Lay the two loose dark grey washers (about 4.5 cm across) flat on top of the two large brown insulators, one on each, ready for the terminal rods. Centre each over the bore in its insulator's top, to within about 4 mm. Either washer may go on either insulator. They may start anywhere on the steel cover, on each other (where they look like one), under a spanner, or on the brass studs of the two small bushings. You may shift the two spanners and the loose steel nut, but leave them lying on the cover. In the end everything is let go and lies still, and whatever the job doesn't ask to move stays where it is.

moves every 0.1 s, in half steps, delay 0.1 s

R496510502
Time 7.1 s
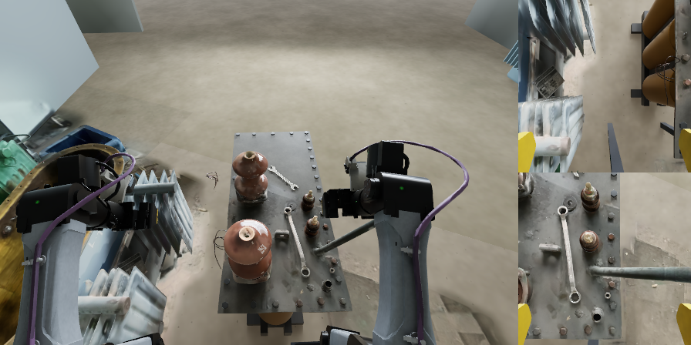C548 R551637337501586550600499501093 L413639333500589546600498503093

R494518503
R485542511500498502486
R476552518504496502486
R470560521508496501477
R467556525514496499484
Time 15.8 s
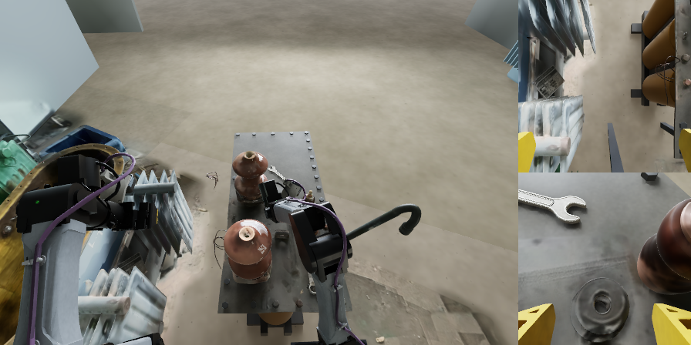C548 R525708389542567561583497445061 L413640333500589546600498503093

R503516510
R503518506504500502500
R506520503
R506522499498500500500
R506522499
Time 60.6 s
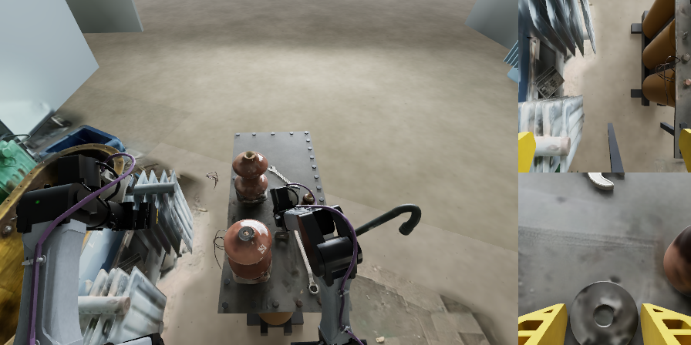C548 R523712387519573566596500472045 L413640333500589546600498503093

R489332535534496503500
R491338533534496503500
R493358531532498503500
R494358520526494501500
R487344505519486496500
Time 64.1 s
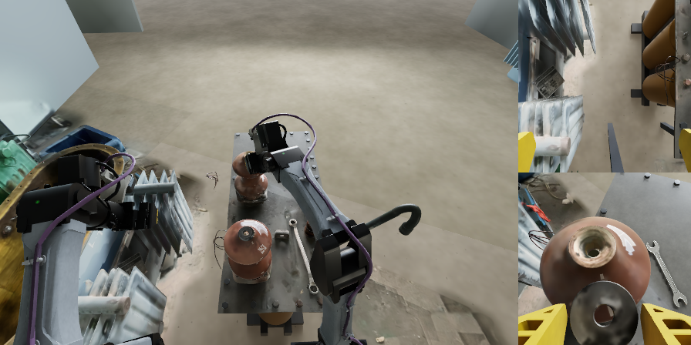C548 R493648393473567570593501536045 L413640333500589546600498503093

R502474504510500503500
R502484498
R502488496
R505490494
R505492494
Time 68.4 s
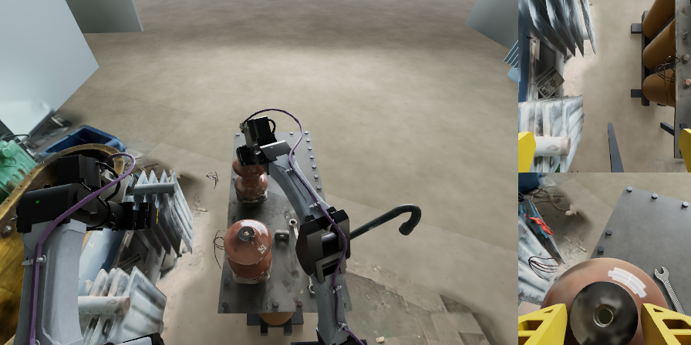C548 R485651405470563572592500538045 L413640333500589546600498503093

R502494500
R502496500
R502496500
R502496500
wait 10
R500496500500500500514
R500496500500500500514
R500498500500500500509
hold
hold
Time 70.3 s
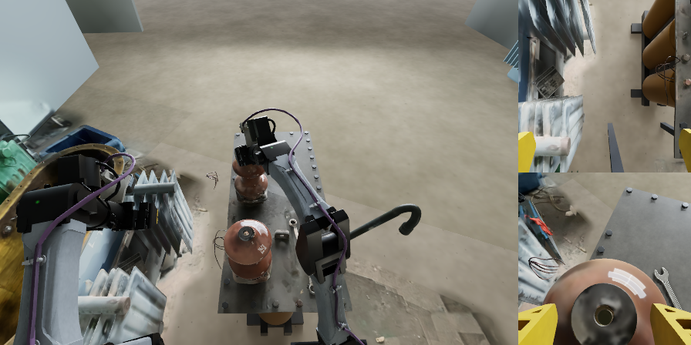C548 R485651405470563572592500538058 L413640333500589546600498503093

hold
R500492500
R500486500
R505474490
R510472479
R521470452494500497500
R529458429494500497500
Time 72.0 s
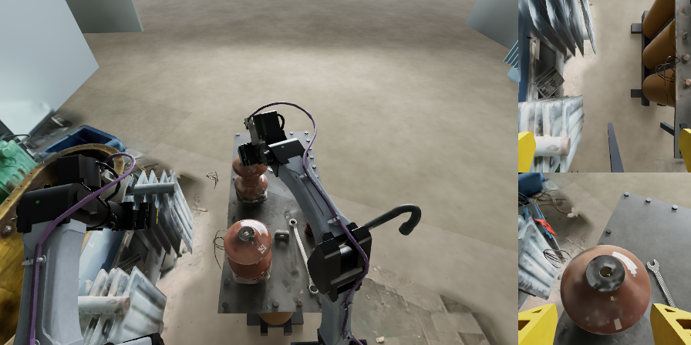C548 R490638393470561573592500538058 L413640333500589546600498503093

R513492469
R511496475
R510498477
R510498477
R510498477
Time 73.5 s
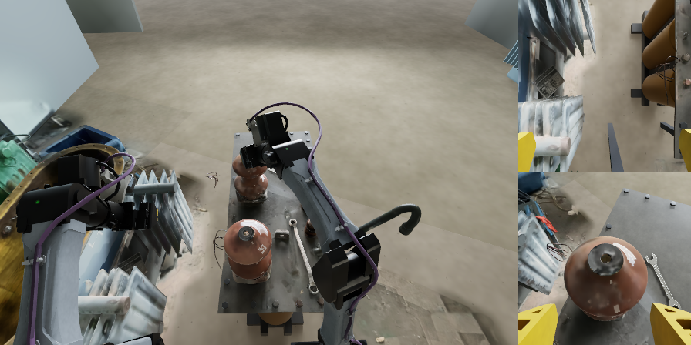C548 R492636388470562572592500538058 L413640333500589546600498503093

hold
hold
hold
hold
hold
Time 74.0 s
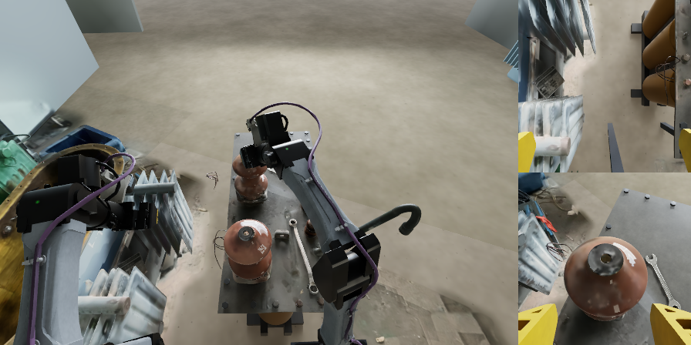C548 R492636388470562572592500538058 L413640333500589546600498503093

hold
hold
hold
hold
hold
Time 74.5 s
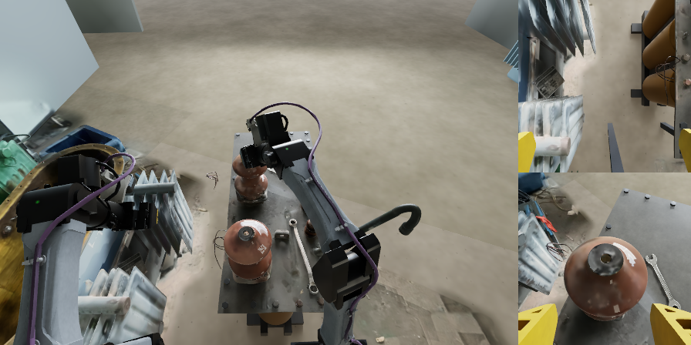C548 R492636388470562572592500538058 L413640333500589546600498503093

done
